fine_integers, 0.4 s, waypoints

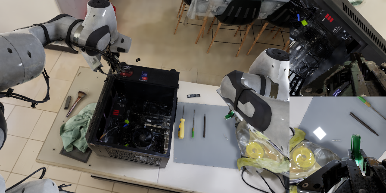R 483 -362 231, -4 -1 -100, 79 61 -4, 14. L 573 175 272, 0 -1 -100, 71 70 0, 9. Camera 56 -62 966, 51 10 -85, 19 -98 0
48327,-36224,23101,-13754,-27829,387,1420,57330,17488,27189,12106,28949,-79,895

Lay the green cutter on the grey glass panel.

49668,-36116,14943,-7225,-30429,331,0,53674,9532,26418,11048,29385,1,17
